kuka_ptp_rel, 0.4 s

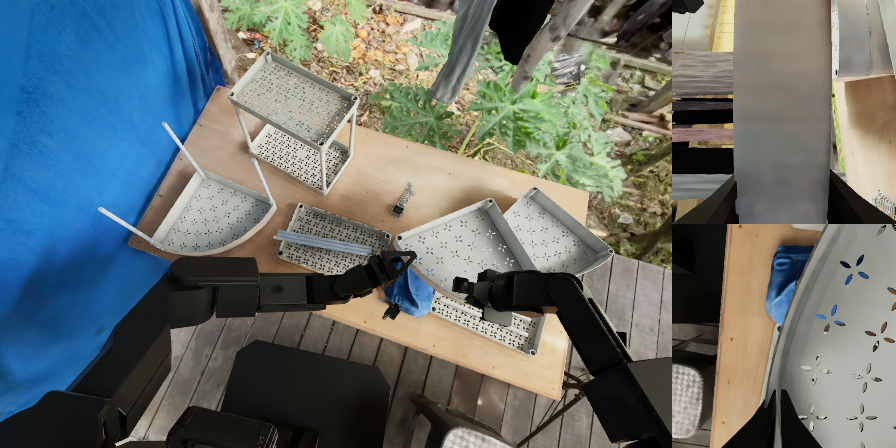R joints -66 65 88 -85 -41 62 27, 365 -345 194, -2 33 -94, 100 -1 -2, 3. L joints 43 -4 -93 68 -43 20 -20, 433 -202 188, 59 -81 -1, 0 1 -100, 48. Camera 191 -90 1026, 33 8 -94, 21 -98 -1

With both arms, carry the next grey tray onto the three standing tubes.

R: PTP_REL {A1 -6.04, A2 -4.06, A3 1.25, A4 -0.28, A5 -10.56, A6 1.54, A7 9.96}
R: GRIP(0.0)
L: PTP_REL {A1 2.29, A2 -6.73, A3 3.32, A4 10.35, A5 1.34, A6 -5.43, A7 -2.67}
L: GRIP(4.5)
